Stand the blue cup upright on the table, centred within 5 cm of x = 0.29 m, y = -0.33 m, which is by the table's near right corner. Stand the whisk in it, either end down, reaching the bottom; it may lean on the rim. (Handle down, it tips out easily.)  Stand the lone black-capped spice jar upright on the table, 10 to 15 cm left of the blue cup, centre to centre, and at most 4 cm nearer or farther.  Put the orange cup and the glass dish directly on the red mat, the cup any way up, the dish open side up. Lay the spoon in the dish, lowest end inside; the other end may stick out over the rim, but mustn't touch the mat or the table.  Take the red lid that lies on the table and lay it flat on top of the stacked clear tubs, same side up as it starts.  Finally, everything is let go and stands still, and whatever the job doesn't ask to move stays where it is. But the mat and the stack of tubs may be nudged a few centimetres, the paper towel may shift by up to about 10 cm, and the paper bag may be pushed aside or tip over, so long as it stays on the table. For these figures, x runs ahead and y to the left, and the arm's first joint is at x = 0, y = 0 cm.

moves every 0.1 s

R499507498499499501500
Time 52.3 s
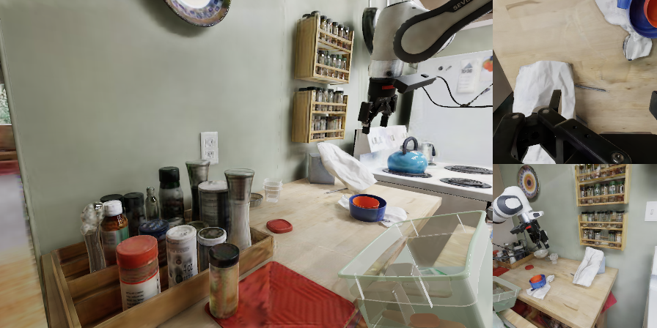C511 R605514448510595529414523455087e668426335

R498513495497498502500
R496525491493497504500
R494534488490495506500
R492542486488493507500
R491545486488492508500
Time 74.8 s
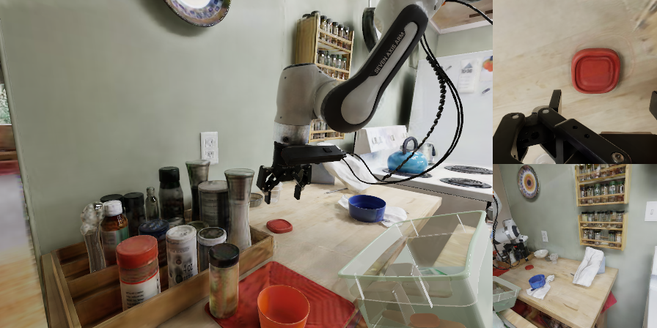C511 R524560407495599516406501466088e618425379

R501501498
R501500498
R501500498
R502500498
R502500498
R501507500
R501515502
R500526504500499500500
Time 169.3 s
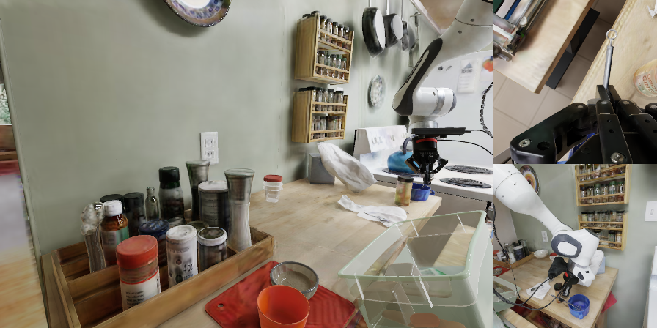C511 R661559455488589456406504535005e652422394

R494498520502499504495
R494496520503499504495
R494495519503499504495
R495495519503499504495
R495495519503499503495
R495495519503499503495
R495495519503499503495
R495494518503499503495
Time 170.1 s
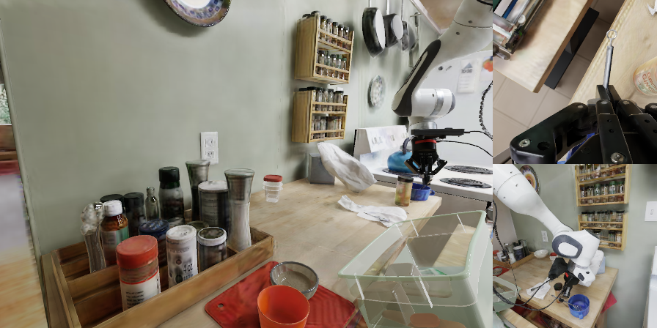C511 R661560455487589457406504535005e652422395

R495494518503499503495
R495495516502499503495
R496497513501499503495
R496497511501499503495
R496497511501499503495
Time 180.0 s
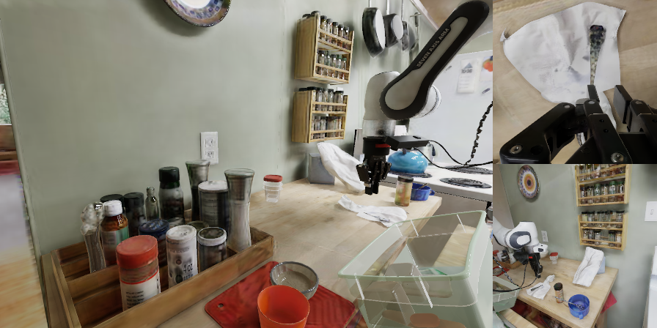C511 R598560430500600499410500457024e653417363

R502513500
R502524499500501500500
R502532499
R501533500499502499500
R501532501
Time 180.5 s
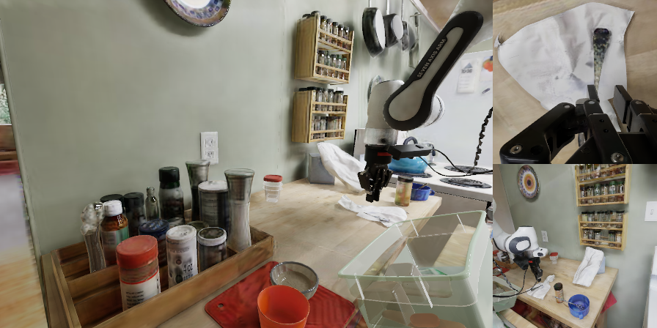C511 R599567430499600501409500458024e650417367

R500528502
R500524502
R499521503
R499517503
R499515503
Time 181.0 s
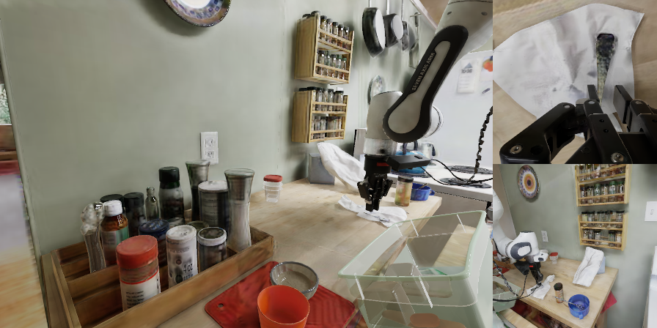C511 R599573429500600500409500458024e644418375

R499514504
R499514504
R499514504
R499511505
R499509505
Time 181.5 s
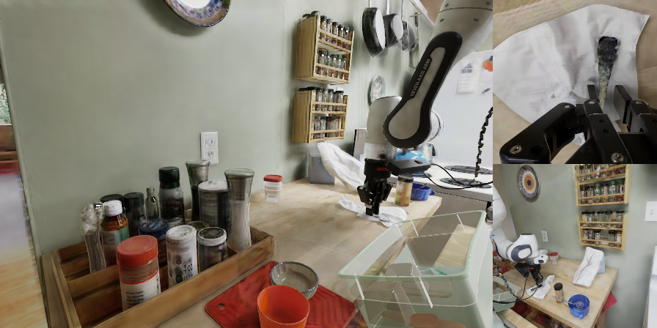C511 R600576429500600500409500458024e641419378

R498506505
R498505506
R498504506
R498504506
R498504506
R498504506
R498504506
R499504505
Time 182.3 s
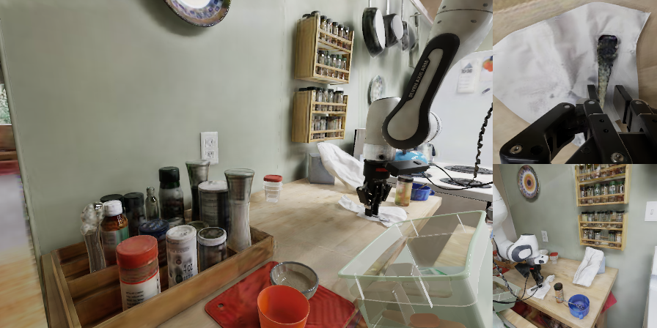C511 R599577429500600500409500458024e640419379

R500503504499501499476
R501502503499501499476
R501501502500500500479
R501501501500500500488
R501500500500500500488
R501500500500500500488
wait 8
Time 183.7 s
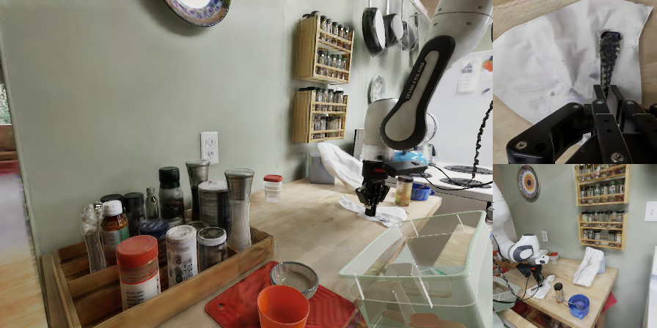C511 R599578430500600500409500459011e640419380

hold
R500493499
R500486499
R500473499
R501460499
R493453491498498499490
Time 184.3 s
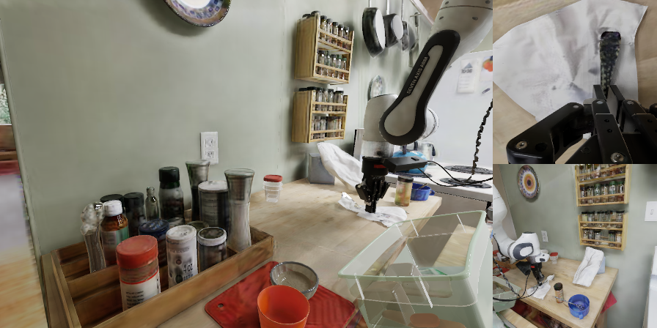C511 R599573431501600499409501459011e642418376

R485451482497496498490
R475459471497495498490
R467468463497495499490
R474480468497497500490
R473486467496498500490
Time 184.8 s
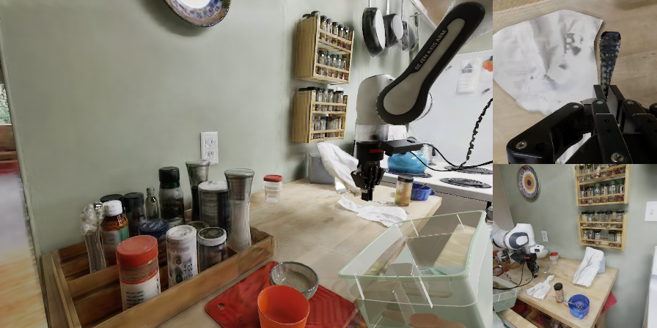C511 R591562424504600498412502453011e649417365

R472488466496499499490
R466488462495498499490
R462488458495497499490
R461489457495497498490
R461491457494497498490
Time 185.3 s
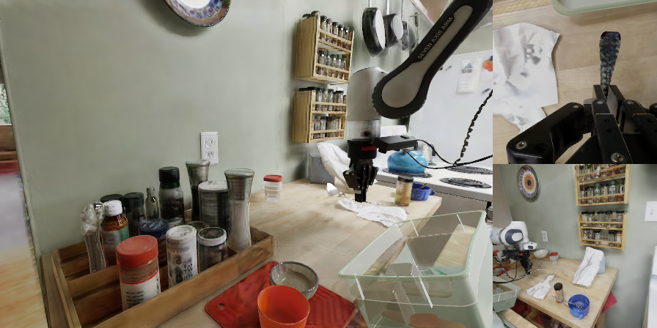C511 R580560413506600496414503449011e649417363

R462492456494497497490
R462493456493496497490
R463494454493496497490
R464494453492496497490
R465493452492496496490
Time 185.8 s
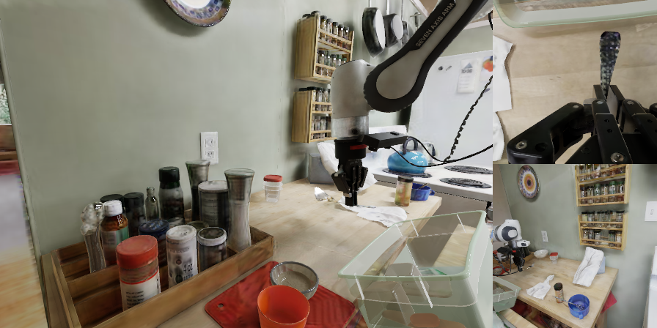C511 R568558399509599493418503443011e644417364

R466493451492496496490
R475494462494498497490
R476494461494498497490
R476494458493497496490
R481494464494498497490
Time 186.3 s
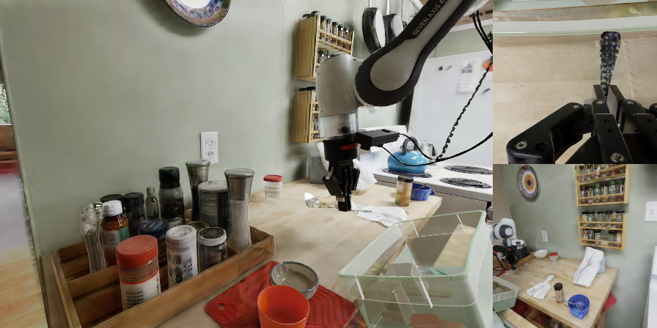C511 R559557388512599489422503438011e639418366

R479493460494497497490
R478493456494497496490
R483493462494498496490
R481493457494498496490
R481493454493497496490
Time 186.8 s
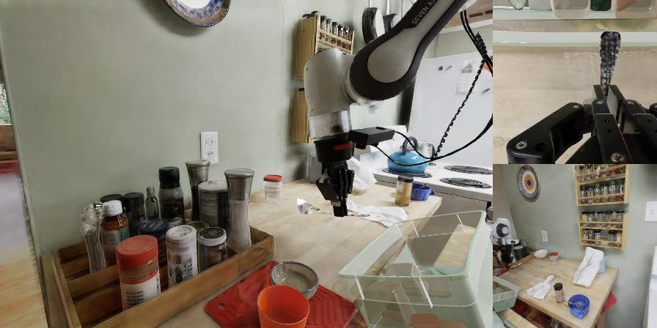C511 R552555377516598487425503434011e635419368

R484493460494498497490
R483493456494498496490
R483492453494497496490
R486493458494498496490
R485492454494498496490
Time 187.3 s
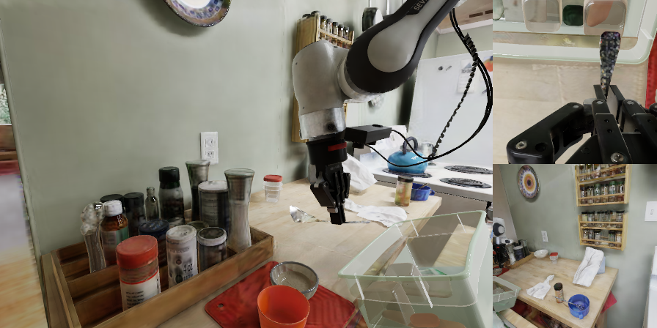C511 R546554365518597484429502430011e630420369

R485492451494497496490
R488492457494498496490
R487492453495498496490
R486493450495498496490
R488493457495499496490
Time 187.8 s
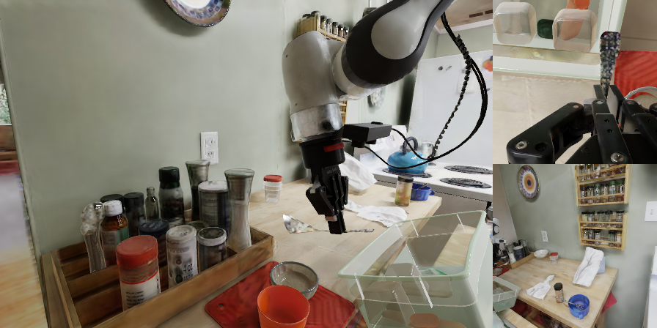C511 R541553352521596482432501427011e625422369

R487495454495498496490
R486496452495498495490
R489497458496498495490
R490504459496497495490
R491509464496496495490
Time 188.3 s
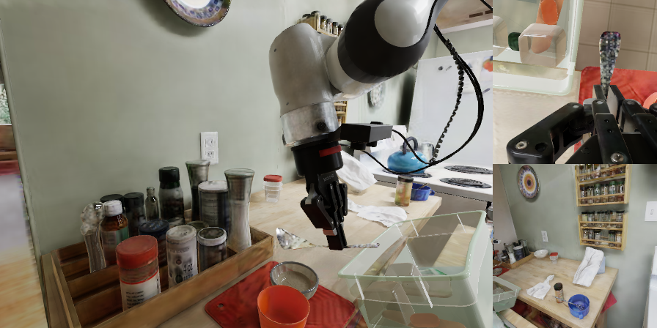C511 R536553339523595478434499425011e618424370

R492512469497496495490
R495515478498497495490
R498515486499499496490
R500514491
R500512493
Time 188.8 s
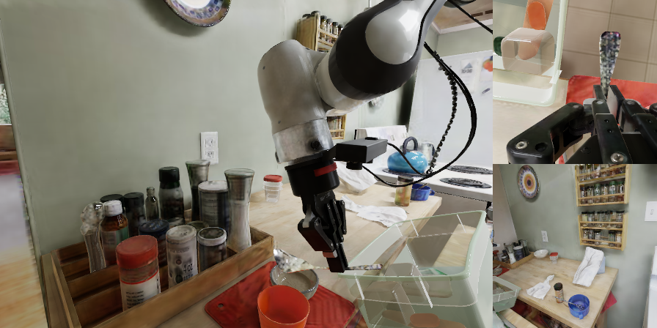C511 R535560334527593476436499423011e611428373

R500509495
R499508496
R500508496
R500508497
R501508496
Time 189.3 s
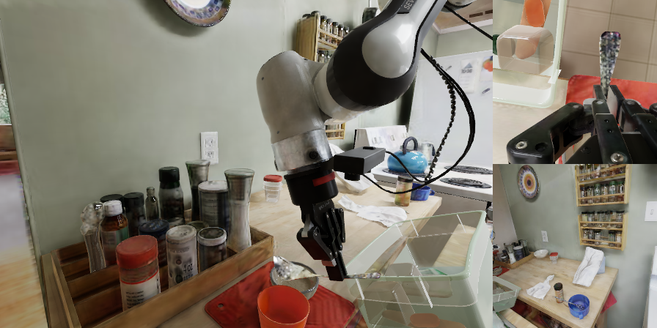C511 R535563335528593476436499423011e609430374

R501505496
R501503496
R501501496
R501500496
R501499496
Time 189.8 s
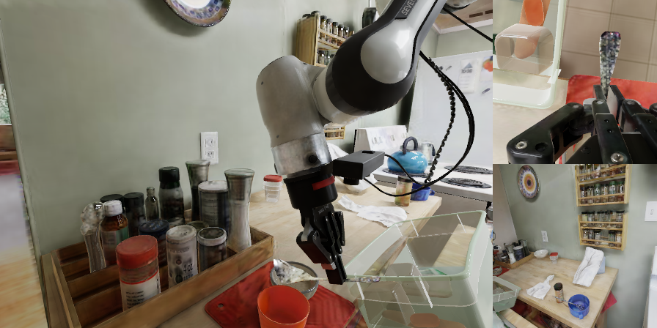C511 R535564335528593476436499423011e608430374

R501499496
R500499497
R500498498
R499498499
R499498499
R500498499
R500498498
R500498498
R500498498
R500498499
R499498499
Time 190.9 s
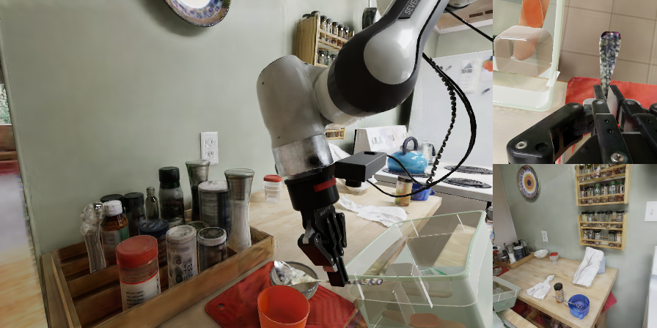C511 R535564334528593476436500423011e608430373

R499498499
R499498499500499500516
R499498499500499500516
R500498499500499500516
R500498499500499500508
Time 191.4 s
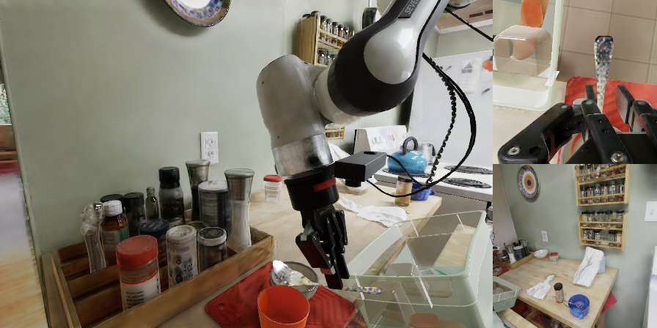C511 R535564334528593477436500423028e608430373

hold
hold
hold
hold
hold
hold
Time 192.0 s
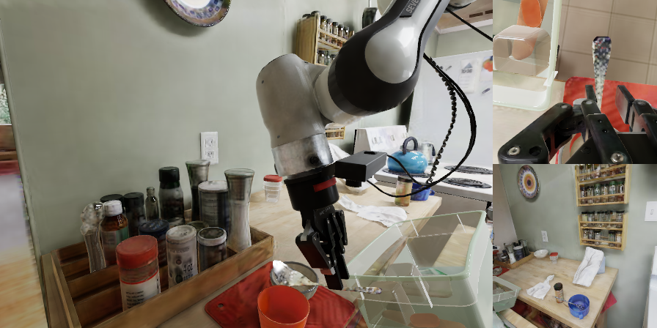C511 R535564333528593477436500423027e608430373

R501499501
R499492503
R498484504
R497471505500500500525
R496461506500500500525
R498453505500500500522
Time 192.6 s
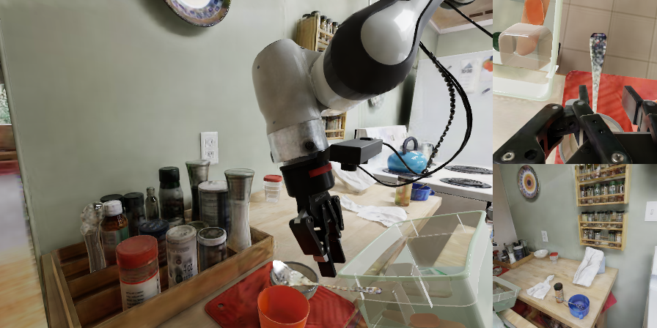C511 R532557335528594478437501423045e611428372

R501449503499500499512
R503450501
R504453499
R505462498497501499500
R505470498497501499500
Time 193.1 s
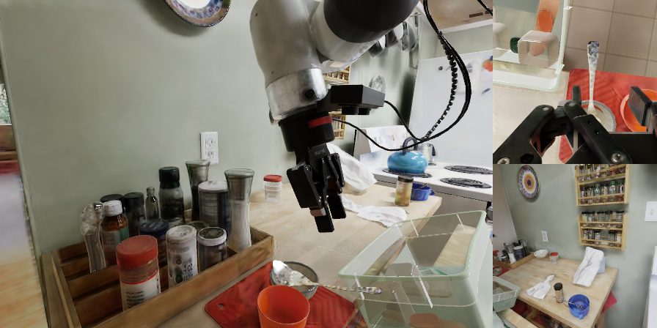C511 R532541336528594480437502423053e618424369

R505482498496501499500
R504491498496500499500
R504496498496500499500
R504499497496500499500
R504499497496500499500
R504499497496500499500
R504499497496500499500
R504499497497500499500
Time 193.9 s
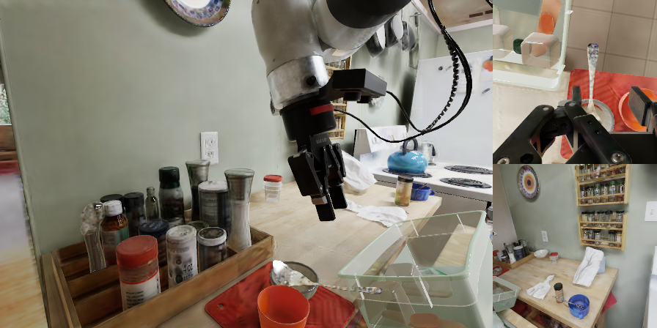C511 R532538336527594480437502423053e621423368

R504499497497501499500
R503499498
R503499497
R504499497
R504499497
R504499498
R503499498
R503499498
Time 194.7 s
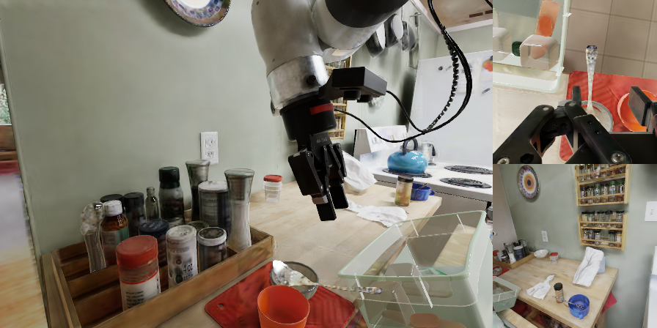C511 R532537336527594478436501423053e621423369

R503500499
R503500499
R503500499
R503500498
R503500498
R503500499
R503500500
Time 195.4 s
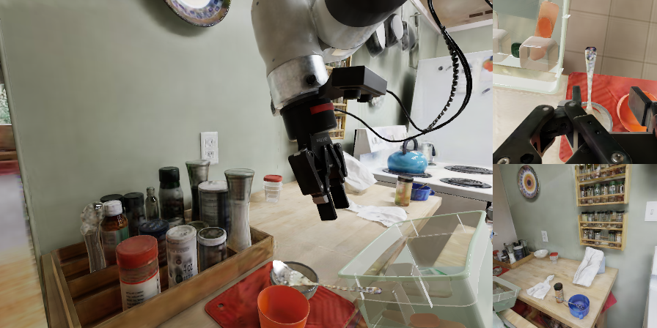C511 R532537335528593478436501423053e621423369

R502501500
R502501500
R502501499
R502501499
R502501499
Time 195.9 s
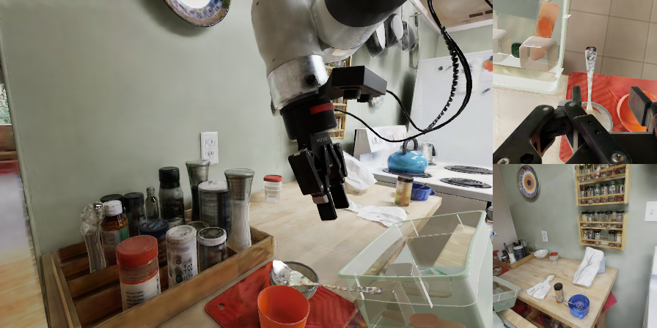C511 R532537335528593478436501423053e621423369

R502501500
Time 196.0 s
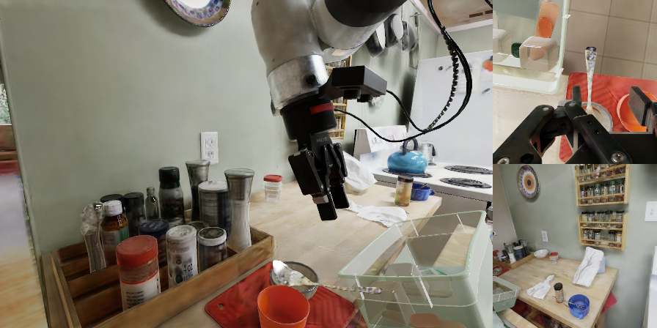C511 R532537335528593478436501423053e621423369

done
